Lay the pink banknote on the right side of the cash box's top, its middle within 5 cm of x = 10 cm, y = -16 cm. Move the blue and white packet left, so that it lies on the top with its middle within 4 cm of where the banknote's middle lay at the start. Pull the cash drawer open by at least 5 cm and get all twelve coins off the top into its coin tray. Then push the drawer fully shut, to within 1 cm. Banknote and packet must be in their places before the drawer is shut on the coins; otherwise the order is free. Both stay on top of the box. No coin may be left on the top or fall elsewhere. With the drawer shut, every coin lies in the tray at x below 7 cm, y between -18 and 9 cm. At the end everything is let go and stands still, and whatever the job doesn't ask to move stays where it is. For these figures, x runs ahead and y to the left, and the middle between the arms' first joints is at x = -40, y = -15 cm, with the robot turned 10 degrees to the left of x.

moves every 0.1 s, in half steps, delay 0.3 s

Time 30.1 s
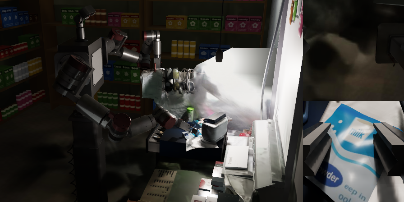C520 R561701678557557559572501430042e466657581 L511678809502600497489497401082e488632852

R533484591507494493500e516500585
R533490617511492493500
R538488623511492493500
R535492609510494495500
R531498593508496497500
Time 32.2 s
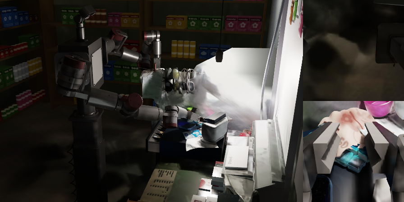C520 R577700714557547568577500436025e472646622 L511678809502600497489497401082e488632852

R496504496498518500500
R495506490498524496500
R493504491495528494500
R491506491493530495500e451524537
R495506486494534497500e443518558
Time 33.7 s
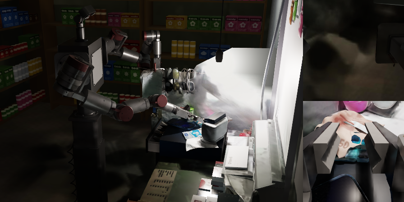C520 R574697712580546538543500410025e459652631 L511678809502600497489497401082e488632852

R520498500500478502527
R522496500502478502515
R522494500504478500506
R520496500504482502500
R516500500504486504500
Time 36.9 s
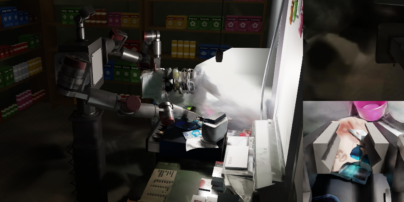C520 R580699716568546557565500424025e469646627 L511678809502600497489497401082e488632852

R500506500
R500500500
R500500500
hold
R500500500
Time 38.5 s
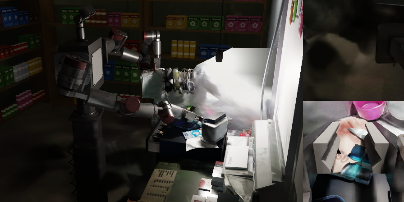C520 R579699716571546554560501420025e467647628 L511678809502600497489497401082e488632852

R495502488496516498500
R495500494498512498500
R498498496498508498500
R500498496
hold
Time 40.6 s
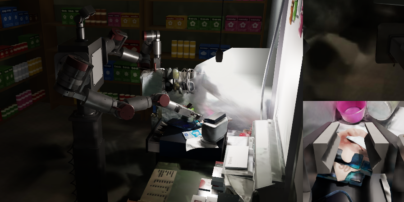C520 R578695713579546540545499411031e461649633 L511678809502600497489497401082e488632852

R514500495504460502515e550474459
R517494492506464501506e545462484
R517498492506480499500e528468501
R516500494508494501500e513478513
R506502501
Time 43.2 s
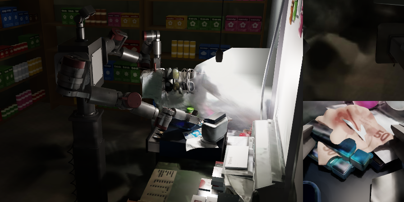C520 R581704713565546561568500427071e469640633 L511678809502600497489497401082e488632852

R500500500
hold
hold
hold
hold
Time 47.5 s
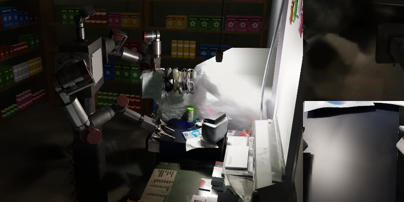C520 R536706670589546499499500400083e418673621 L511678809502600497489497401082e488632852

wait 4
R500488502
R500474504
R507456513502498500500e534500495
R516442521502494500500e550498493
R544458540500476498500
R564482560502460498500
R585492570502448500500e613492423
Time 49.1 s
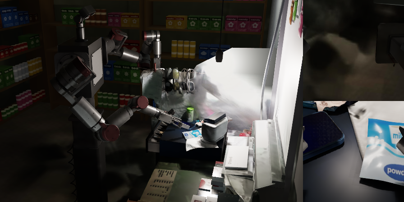C520 R554696692579547539544500410083e447669607 L511678809502600497489497401082e488632852

R581484548504468500500e571426549
R576490539508482499500e538446581
R559498530508494499500e512464587
R539506526506500503500e498474585
R508502523
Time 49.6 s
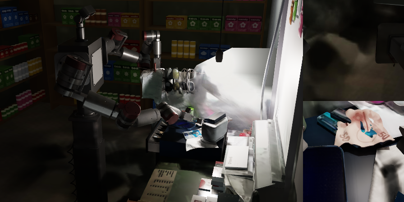C520 R570698707558548565575498434083e472652605 L511678809502600497489497401082e488632852

R497498514
hold
hold
hold
hold
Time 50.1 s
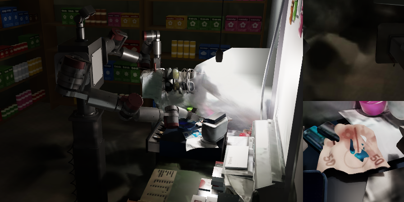C520 R577699711557547567576499436083e473647618 L511678809502600497489497401082e488632852

R500506502
R500514502
R498518504
R498520504
R498516504
R498514504
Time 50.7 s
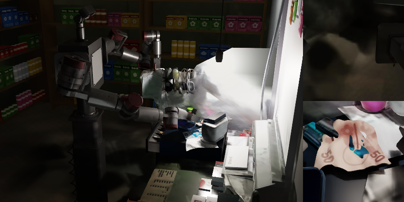C520 R577701711557547567577499436083e472647620 L511678809502600497489497401082e488632852

R498508504502502500495
R498500504502502500495
R500498502500500500493
R500502500500500500493
R500500500500500500493
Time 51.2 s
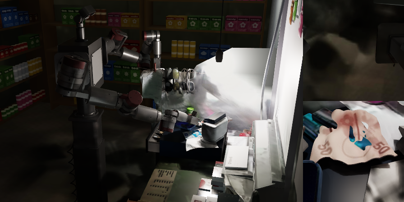C520 R577704712557546567576499436081e471645626 L511678809502600497489497401082e488632852

R500500500500500500493
R500502498500500500493
R500502500500500500493
R500500500500500500493
R500500500500500502493
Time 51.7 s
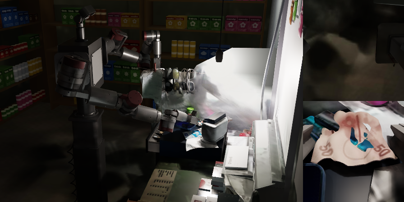C520 R578704713558546567576499435070e471645626 L511678809502600497489497401082e488632852

R498502500500498500495
R500498500500500500506
hold
hold
hold
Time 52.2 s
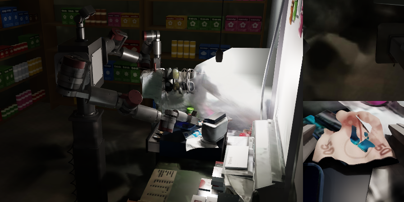C520 R577704713557546568576500435067e471644627 L511678809502600497489497401082e488632852

hold
hold
hold
R500488498
R498476496
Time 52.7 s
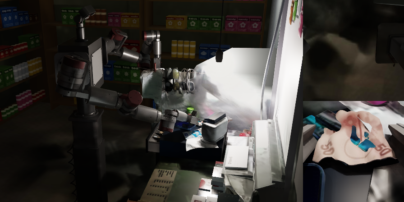C520 R577704713557546568576499435067e471645625 L511678809502600497489497401082e488632852

R492466483498502496500
R488460475498504496500
R469478447493516495500
R449494429496530496500
R429502408493540495500e393598456
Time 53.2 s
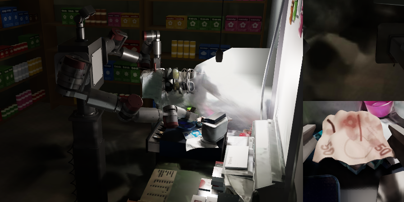C520 R575697713558546568575503434067e471649615 L511678809502600497489497401082e488632852

R454496414495536492500e402582479
R449492388497550494500e377584496
R425502387496552496500
R406510401496546500500
R407512415500542502500
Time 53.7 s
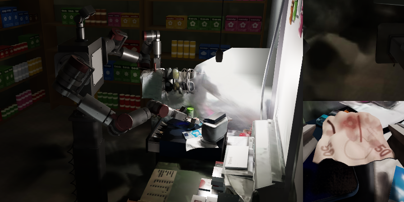C520 R563694699572546552558501419067e459662604 L511678809502600497489497401082e488632852

R414512420500540502500
R436514442498532502500
R454520462498522502500
R474532482500510500500e479504494
R487546493e498506476
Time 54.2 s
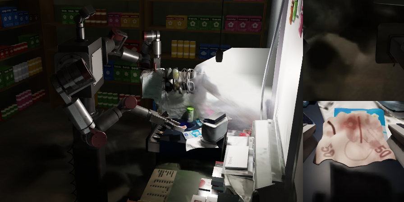C520 R543695674587546518521500402067e429674609 L511678809502600497489497401082e488632852

R497540494
R500530498
R500516500
hold
R500498500500500500516
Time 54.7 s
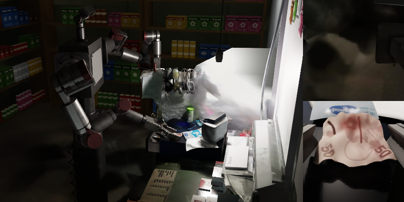C520 R538704670588546512513501401067e423675609 L511678809502600497489497401082e488632852

R500498500500500500516
R500498500500500500513
hold
hold
hold
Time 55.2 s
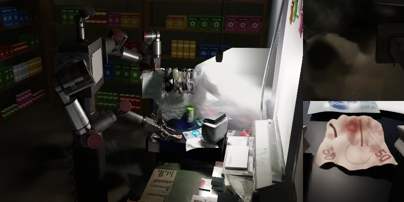C520 R538705670588546512513500401081e422676609 L511678809502600497489497401082e488632852

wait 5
R500490500
R500478500
R504464502
R508452503
R531466507
R553484511500498502500e567488504
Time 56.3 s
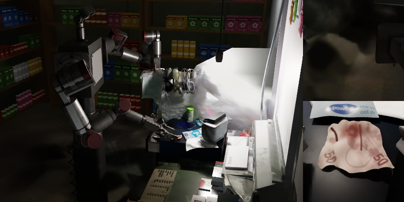C520 R538702670588546512513500401082e424675609 L511678809502600497489497401082e488632852

R574490515e587482504
R588490514500498502500
R574494513
R557496509500500502500
R537502506
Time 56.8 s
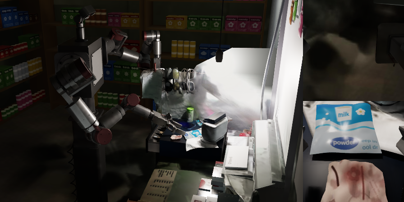C520 R550698673587548513514500401082e435673611 L511678809502600497489497401082e488632852

R527506505
R512508503e516494494
R504502502e511498493
hold
hold
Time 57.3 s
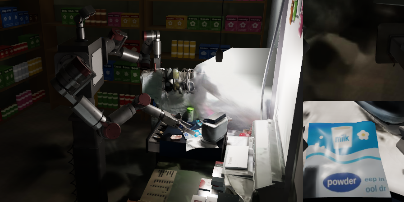C520 R561699674586550513515500401082e445669614 L511678809502600497489497401082e488632852

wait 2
R496510502500498500500
R492522503500496500500
R492530501500496500500
R494532501500496500500
R496528500
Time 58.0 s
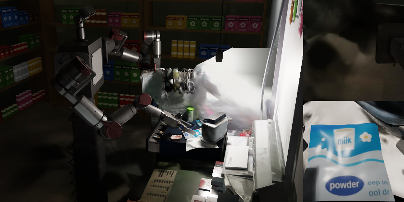C520 R561699675586549514516500401082e446668613 L511678809502600497489497401082e488632852

R498524498
R500514500498500500492
R500504500498500500492
R500500500500500500484
R498500500500500500484
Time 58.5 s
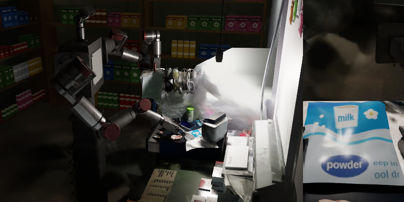C520 R560706675586549516518500402081e445670611 L511678809502600497489497401082e488632852

R500500500500500500484
R500500500500500500484
R500500500500500500492
R500500500500500500492
R500500500500500500492
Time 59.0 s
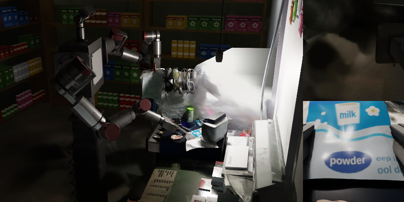C520 R560706675586549516518500402070e445670611 L511678809502600497489497401082e488632852

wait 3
R500488500
R500474500
R503460508
R507448513500496500490
R522464544502484500490
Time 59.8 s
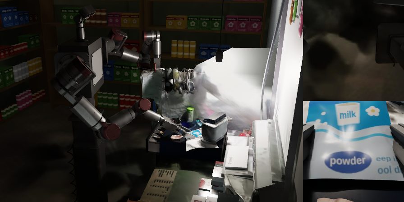C520 R560705675586549516518500402070e445669611 L511678809502600497489497401082e488632852

R535484569502476500490
R547492588502470500490
R552494601502464500490
R556492605502464498490
R556490601502466498490
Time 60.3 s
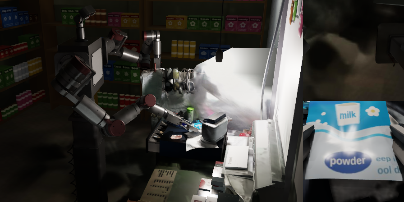C520 R565698686582550527531500405069e453665612 L511678809502600497489497401082e488632852

R544488584502474500490
R538486563504482500490
R520500540504488500490
R510510521506498501490
R505520510
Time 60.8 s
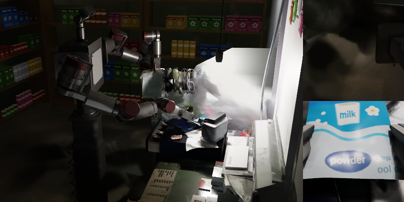C520 R577699710571550550558499419069e469651618 L511678809502600497489497401082e488632852

R501522508
R498510504
R498502504
R500500500500500500514
R500498500500500500514
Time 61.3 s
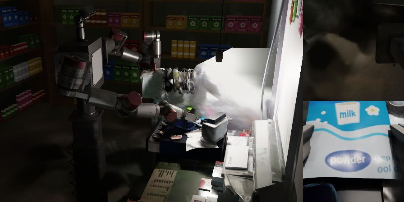C520 R579703714569549553560500420069e470646625 L511678809502600497489497401082e488632852

R500500500500500500512
hold
hold
hold
hold
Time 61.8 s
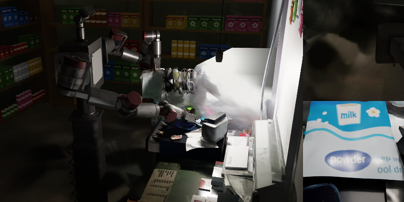C520 R579703714569549553560500420082e470647625 L511678809502600497489497401082e488632852

R498494498
R496488498
R495480492
R493474491
R495480488e491514489
R497486490e490512497
R498498496
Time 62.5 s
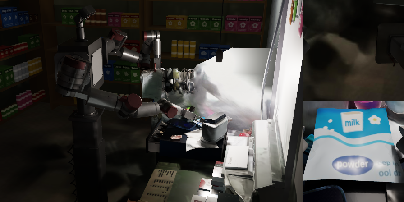C520 R578699714569549553561500420082e470648622 L511678809502600497489497401082e488632852

hold
hold
hold
hold
R493494489
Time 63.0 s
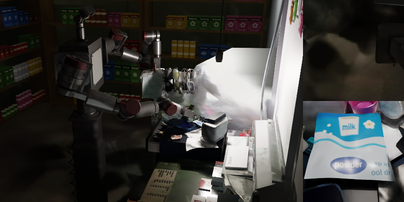C520 R577697713569549553560500420082e469650620 L511678809502600497489497401082e488632852

R486486477
R467478449
R451470430
R419480433495514509500
R392500442492530521500
R368504461490538525500e425536557
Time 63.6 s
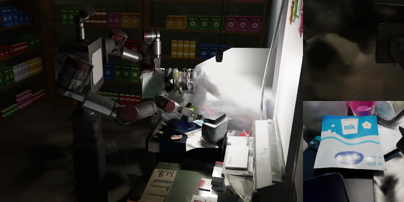C520 R572691707569548554561500421082e466655615 L511678809502600497489497401082e488632852

R351508472491542527500e427520581
R343508481493542529500
R341504481491542529500
R346504483491542529500e473474579
R348504483493540529500e500464564
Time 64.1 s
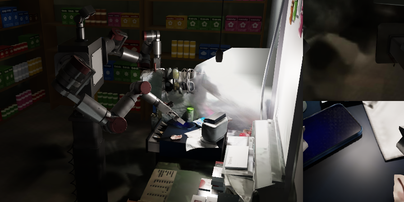C520 R541692693570566527531505405082e452663620 L511678809502600497489497401082e488632852

R382500487492532521500
R409506491494526519500
R433528494495524513500
R450548499499524506500
R470570499498516502500
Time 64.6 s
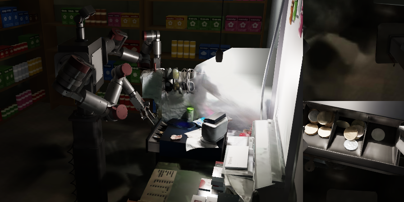C520 R503695688555584498493503400082e449657637 L511678809502600497489497401082e488632852

R486582499496506502500
R492568499
R496542500e473526493
R498520500e476522496
R498508498e484514498
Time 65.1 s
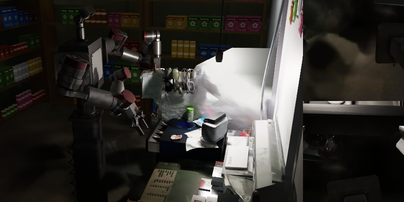C520 R493711687549586489477501403082e458650637 L511678809502600497489497401082e488632852

hold
hold
Re492506499
Re488510499
Re488510499
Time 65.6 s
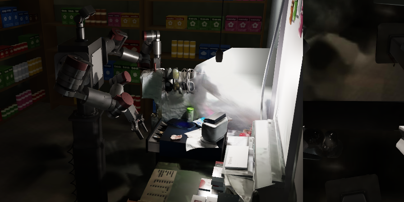C520 R493715687549587488477500403082e456653636 L511678809502600497489497401082e488632852

R508500497
R518500496
R537500490
R553500485e500510482
R562500480e502512480
R560502480
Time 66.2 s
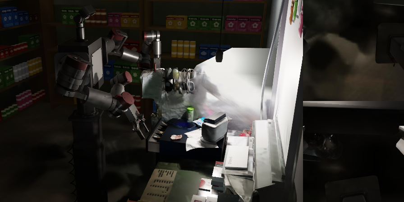C520 R495715687549586488477500403082e457652635 L511678809502600497489497401082e488632852

R551500485
R541500488
R527500491
R519498492e495506494
R512498497e492508499
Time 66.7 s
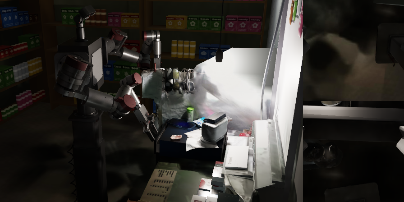C520 R509715683549587488477500403083e460653632 L511678809502600497489497401082e488632852

hold
hold
hold
hold
hold
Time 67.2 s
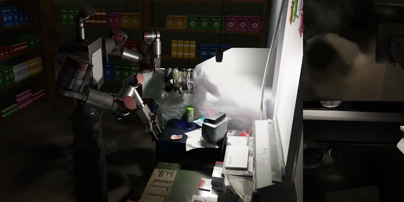C520 R513715682549587488476500403083e460653631 L511678809502600497489497401082e488632852

R486498503
R473494507
R454476502500496500500
R442462500500494500500
R442444483502490500500
R445430473502486500500e498510484
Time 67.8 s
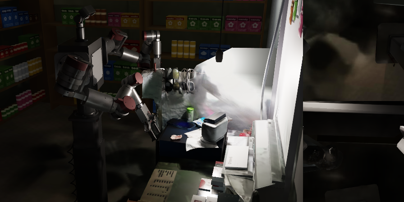C520 R509713683549586489477500403083e459653632 L511678809502600497489497401082e488632852

R463448473500490500500e495508492
R476470484500496500500
R489486493
R498496498
hold
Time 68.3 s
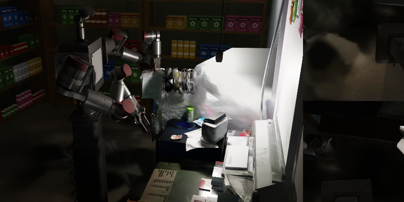C520 R496700678550586494487500401083e458655630 L511678809502600497489497401082e488632852

hold
hold
hold
hold
hold
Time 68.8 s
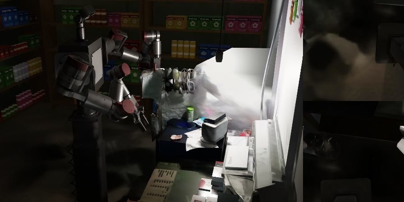C520 R496699678550586494487501401083e458655630 L511678809502600497489497401082e488632852

hold
hold
hold
hold
hold
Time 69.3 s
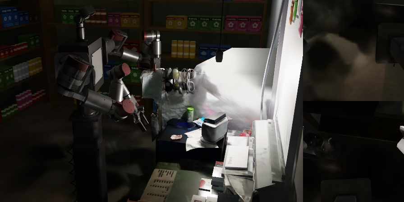C520 R496699678550586494487501401083e458655630 L511678809502600497489497401082e488632852

hold
hold
hold
hold
hold
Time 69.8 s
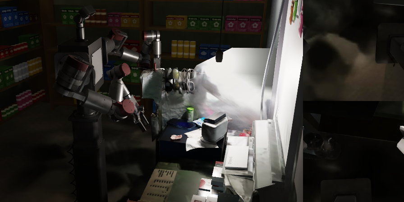C520 R496699678550586494487501401083e458655630 L511678809502600497489497401082e488632852

done
